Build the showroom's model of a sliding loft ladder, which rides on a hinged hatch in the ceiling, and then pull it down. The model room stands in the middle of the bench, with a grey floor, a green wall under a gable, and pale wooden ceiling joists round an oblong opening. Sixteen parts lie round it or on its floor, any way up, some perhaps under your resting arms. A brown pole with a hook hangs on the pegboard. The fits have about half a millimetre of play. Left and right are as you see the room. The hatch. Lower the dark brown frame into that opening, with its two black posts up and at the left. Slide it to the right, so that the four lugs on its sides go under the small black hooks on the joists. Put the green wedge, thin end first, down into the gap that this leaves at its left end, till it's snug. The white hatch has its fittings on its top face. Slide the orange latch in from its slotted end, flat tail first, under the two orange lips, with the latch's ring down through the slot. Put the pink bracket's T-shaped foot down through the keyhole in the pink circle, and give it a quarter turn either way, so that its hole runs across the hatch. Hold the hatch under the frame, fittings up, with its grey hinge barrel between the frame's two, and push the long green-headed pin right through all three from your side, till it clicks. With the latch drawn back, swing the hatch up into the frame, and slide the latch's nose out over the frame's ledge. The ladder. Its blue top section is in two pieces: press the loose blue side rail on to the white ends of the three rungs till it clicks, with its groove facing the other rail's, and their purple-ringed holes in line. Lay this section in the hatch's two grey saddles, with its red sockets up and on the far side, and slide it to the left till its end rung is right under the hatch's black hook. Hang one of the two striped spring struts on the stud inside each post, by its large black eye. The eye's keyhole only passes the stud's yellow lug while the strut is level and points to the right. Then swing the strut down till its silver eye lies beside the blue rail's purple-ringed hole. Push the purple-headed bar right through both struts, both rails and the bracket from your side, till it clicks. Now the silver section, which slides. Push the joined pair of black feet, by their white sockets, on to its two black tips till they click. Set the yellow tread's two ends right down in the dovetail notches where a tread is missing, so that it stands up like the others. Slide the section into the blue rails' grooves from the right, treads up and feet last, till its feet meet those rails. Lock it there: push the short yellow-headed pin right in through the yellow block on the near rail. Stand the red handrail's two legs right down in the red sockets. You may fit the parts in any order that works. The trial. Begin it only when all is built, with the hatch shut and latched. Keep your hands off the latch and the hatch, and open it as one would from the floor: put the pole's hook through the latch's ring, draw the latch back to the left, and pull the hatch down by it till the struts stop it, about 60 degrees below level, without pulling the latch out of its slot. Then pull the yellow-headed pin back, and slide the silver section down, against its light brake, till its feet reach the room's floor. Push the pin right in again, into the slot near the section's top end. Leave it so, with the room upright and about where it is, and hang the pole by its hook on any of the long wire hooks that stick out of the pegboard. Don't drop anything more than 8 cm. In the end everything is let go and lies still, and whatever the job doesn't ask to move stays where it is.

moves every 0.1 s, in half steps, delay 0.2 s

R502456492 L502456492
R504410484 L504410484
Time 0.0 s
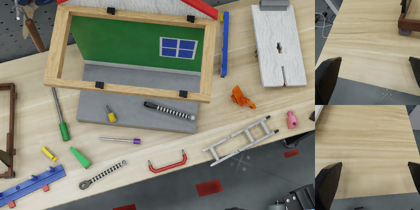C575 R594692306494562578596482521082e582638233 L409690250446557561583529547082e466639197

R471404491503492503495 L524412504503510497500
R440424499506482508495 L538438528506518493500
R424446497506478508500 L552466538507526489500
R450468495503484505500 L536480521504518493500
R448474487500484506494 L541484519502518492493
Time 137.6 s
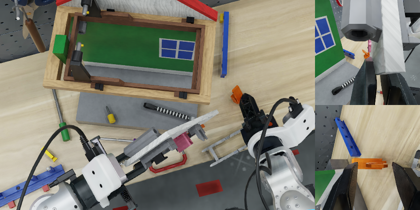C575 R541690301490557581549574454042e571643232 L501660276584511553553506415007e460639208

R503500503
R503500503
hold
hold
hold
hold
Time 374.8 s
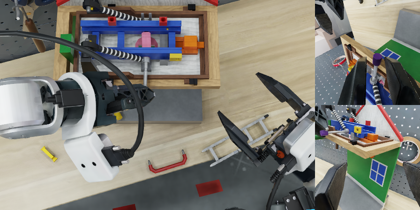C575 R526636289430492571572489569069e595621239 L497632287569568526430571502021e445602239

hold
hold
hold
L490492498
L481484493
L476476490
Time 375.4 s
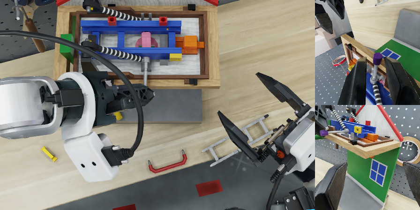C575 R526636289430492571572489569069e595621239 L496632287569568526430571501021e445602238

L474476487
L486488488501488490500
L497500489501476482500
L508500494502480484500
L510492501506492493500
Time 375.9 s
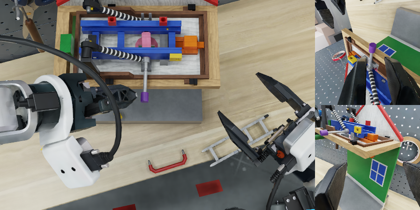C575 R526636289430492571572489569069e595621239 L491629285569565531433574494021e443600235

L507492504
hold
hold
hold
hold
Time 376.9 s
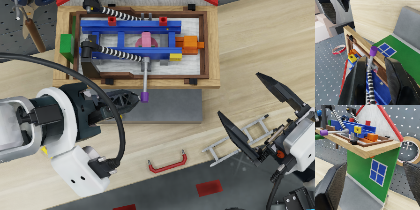C575 R526636289430492571572489569069e595621239 L493630284570563533435576493021e443604232

L493492502e530576520
L494500499e540582522
L492506498e546580522
L490508498
L490508498
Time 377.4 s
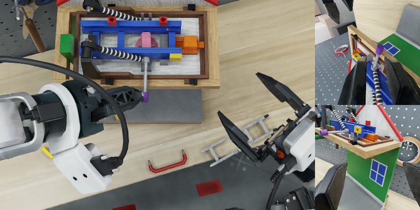C575 R526636289430492571572489569069e595621239 L493627285570562535435576496021e447617235

L495510497
L501508496
L500508498
L499506498
L498504500
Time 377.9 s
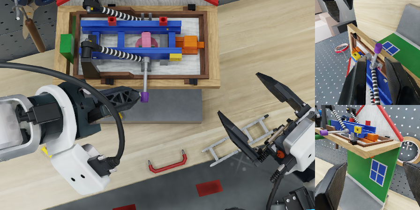C575 R526636289430492571572489569069e595621239 L493627285570561536436577495021e450622236

hold
hold
hold
hold
L503500497502488492491
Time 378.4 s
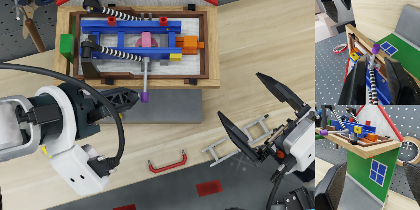C575 R526636289430492571572489569069e595621239 L492628285570562536435576494021e450624236

L503502495504474483491
L505500497507464479490
L502492500509460482494e504534443
L500492500506458483491e506528444
L500496500504456484495
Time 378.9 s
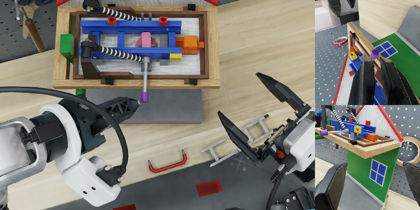C575 R526636289430492571572489569069e595621239 L493629284570553548447584484005e453631228

L502498500502456484500
L499500498502456486500
L501504496503462488500
L505504495506470491500
L509506496508474494500
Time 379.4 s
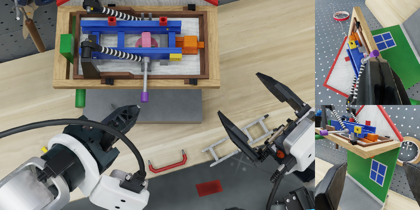C575 R526636289430492571572489569069e595621239 L494630282557545568466589470000e458638218

L509508496505480497500
L509506498502490499500
L507502498
L507502498
L507502498
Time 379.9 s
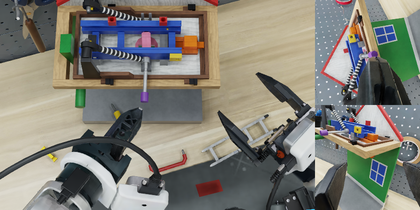C575 R526636289430492571572489569069e595621239 L494630282549541577473591469000e464642213

L507504498
L507504498
L505502497
L503502497
hold
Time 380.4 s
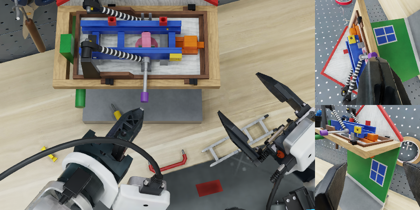C575 R526636289430492571572489569069e595621239 L495631282549541577473591469000e464642213

hold
hold
hold
L502504507
L505508514
L503508513
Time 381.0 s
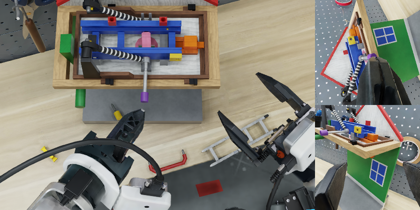C575 R526636289430492571572489569069e595621239 L495631282550541577473591469000e465642213

L498506508
L498504508
L498502514
L499502518
L499502518
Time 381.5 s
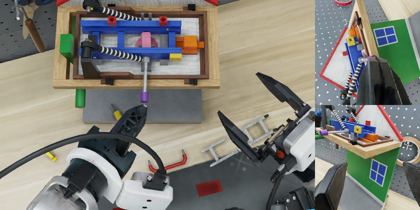C575 R526636289430492571572489569069e595621239 L496632284550541577473591469000e465642214

L499502518
L497500520
L496502516
L496502516e509504513
L496502517e511504515
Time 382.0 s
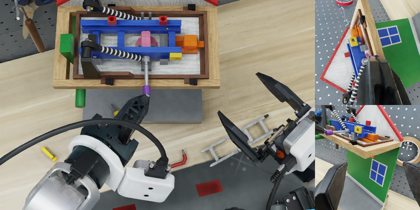C575 R526636289430492571572489569069e595621239 L497631287551540576473591470000e465642218

L494502515
L492502516
L494502517
L495502513
L498502508
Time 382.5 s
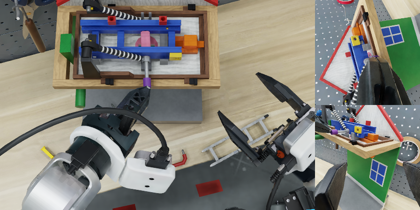C575 R526636289430492571572489569069e595621239 L497631290550540577473591470000e466643220

L497502503
L497502503
L497502503
L497502503
L498502501
hold
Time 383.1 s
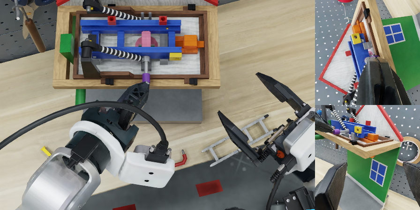C575 R526636289430492571572489569069e595621239 L496631291550540577473591469000e466643222

hold
L499502510
L499500518
L498502524
L500500525
L500500516
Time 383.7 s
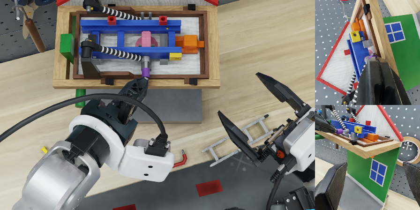C575 R526636289430492571572489569069e595621239 L496631293550541576473591468000e466642223

L502498507
L498494491
L495492480
L492490475
L496488483
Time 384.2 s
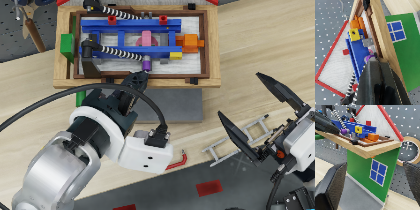C575 R526636289430492571572489569069e595621239 L496632294549542576473591467000e466642225

L497486487
L495488486
L494488484
L494488484
L494486482
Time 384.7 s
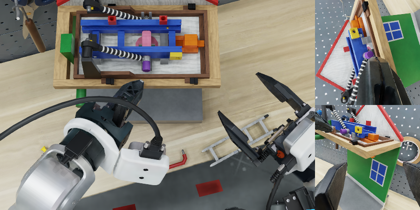C575 R526636289430492571572489569069e595621239 L494631291549542576473591467000e465642222

L494488484
L496492491
L499494496
L501496496
L501496496
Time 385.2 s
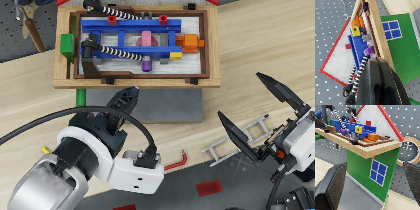C575 R526636289430492571572489569069e595621239 L493629289549541577474591468000e464642220

L501496496
L500496498
hold
hold
hold
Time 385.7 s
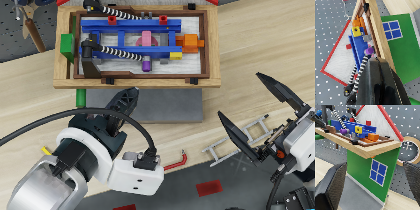C575 R526636289430492571572489569069e596621239 L493629289550541577473591468000e464642220

R517524504487502493500 L513518491491498487500
R534548511475506485500 L524538479480496474500
R548564512466510481490 L533552477472496466514
R553566511466512481490 L534556480469496467508
R552564507468510481486 L533558486471496470511
R546554506471508482491 L530556489471496474506
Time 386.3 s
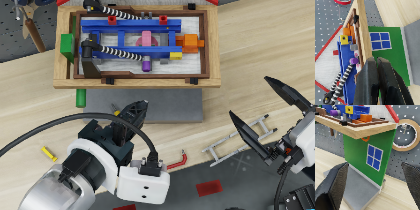C575 R533645290433510574574493567061e597616240 L498637284555543572490589455009e469644215

R538544504475508485495 L525546492478496480505
R531536500481506487492 L522538493482496483510
R526528496484504490493 L518532494485498488510
R520522495487502493500 L517526496488500489505
R517518496489502493500 L515522498490500491500
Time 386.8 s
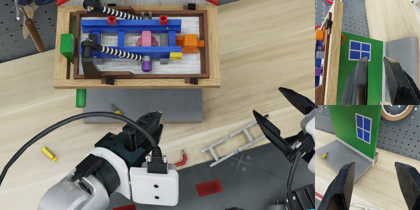C575 R540653291439529574576496565046e599611241 L501646282559546567505580440023e475646210

R515516498491502494500 L515520498490500491500
R515518498491502494500 L514518495492500492500
R515518498491502494500 L514520495492500492500
R517518496491502494500 L516518496492500492500
R515514498493502494500 L513512497495500495500
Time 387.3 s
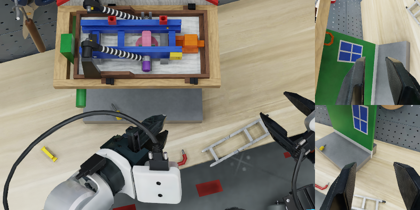C575 R543656291441535572577498564046e600609241 L503651282560547564511575435024e476646209

R509510498495502495500 L511506499
R506508500 L509502498
R504506499 L509502498
R502504499 L509502498
R502502499 L509500498
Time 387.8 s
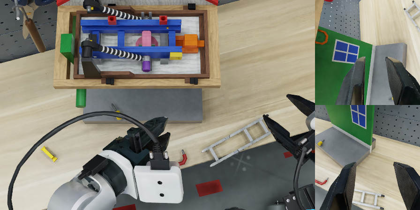C575 R544657290442539572577498564046e600608241 L503652282561547564512574434024e477646208

L506500500
hold
hold
hold
hold
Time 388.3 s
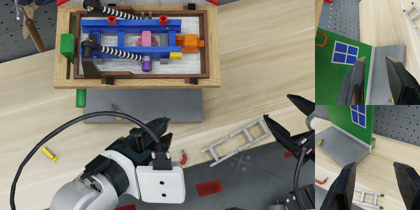C575 R544657290442539571577498564046e600608241 L504652282561547564513574434024e475646208

Le469492498
Le441484495
L502496499e424474497
L504496499e427468504
Le422460507
Le420452515
L496504499e421446519
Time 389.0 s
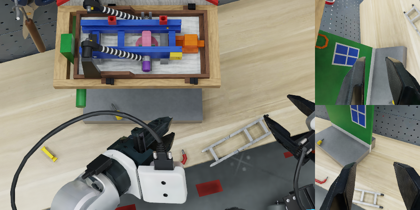C575 R544658290442539571577498564046e600608241 L505651282562546563512574434024e465641209

L494506499e424440524
L492508500e429434529
L490510499e435428535
L488510499495496503500e443424539
L486510498497496503500e450420541
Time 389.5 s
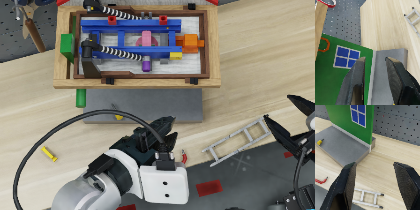C575 R544658290442539571577498564046e600608241 L506651282563545563512575434024e452632213

L484510500497494503500e462432536
L484510500497494503500
L483506504499494504500
L482500508501496504500
L488496507503498505500
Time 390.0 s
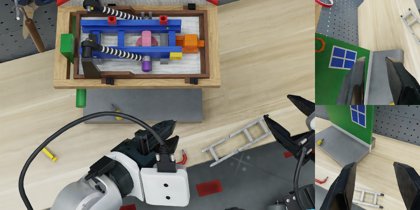C575 R544658290442539571577498564046e600608241 L506653281563546562513573432024e445623219

L493498504
L495500503
hold
hold
hold
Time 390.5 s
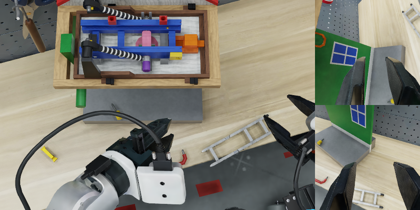C575 R544658290442539571577498564046e600607241 L505652281562547563512573433024e444621220

hold
R518518494489502493500 L511526497488498491510
R537534491479504486500 L525554492476496481510
R534530490481504487500 L520552493477494484505
R534530488479506486500 L521558491475496483510
R539532485475506485500 L527566490472496480510
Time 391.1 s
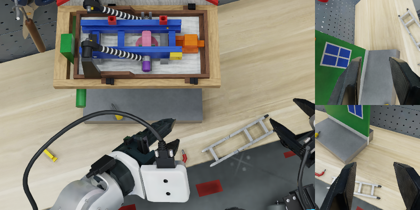C575 R549661289446549569578498562046e600605242 L508658281564548560519566427033e446624221

R533528486476504488500 L527558492475496483505
R517516492487502495500 L525562490473496483511
R505506497 L530566489470496480511
L527556490473498483506
L525560492471496482500
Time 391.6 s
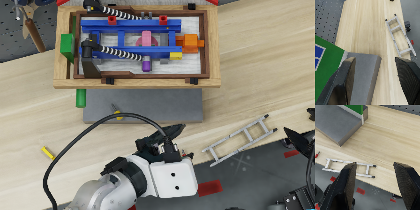C575 R554665287452560563580500561046e600601243 L514670279569549553529548417052e452631222

L529564491468496479500
L524550494475496483500
L518546494474494487500
L519540497475494485500
L523540500475494483500
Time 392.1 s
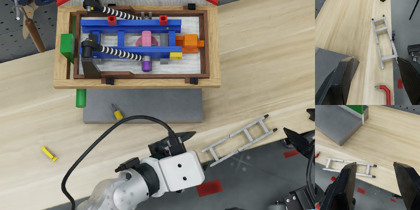C575 R554666287451560563579500561046e600601243 L518681278573550547537529412052e458637224

L515528500484496490500
L511522497485496492500
L516516496485498492500
L517516496485498492500
L516514496487498493500
